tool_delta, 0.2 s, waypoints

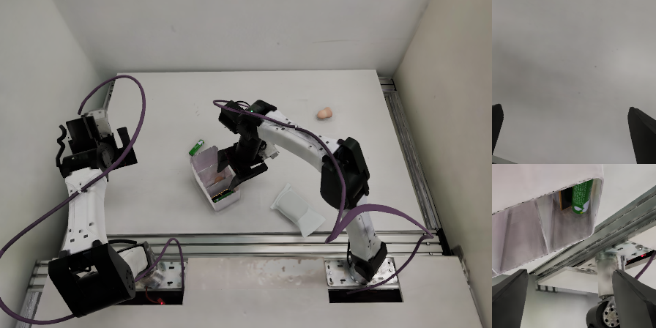R -61 799 421, -25 96 -14, 53 2 -84, 63. L -387 751 451, -24 73 64, 95 3 32, 90. Camera 939, -1 86 50, 100 1 0

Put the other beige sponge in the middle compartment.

R540493486507517497499 L500500500
